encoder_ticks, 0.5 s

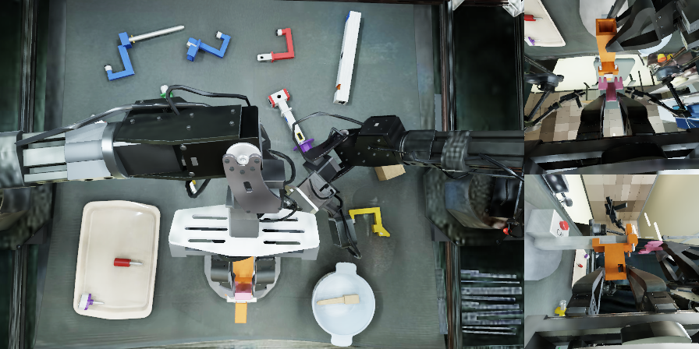R joints -15 16 38 117 73 120, -74 -6 174, -70 71 1, 0 -1 100, 36. L joints 6 23 -30 -44 96 -89, -115 -1 277, -69 -1 -73, -2 -100 3, 19. Camera -3 -2 699, 7 -5 -100, 0 -100 5
1877,2233,2485,3376,2878,3415,36,2113,2314,1702,1547,3145,1036,19

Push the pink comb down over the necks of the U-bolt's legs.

1892,2233,2489,3371,2876,3416,0,2119,2312,1723,1528,3137,1049,0
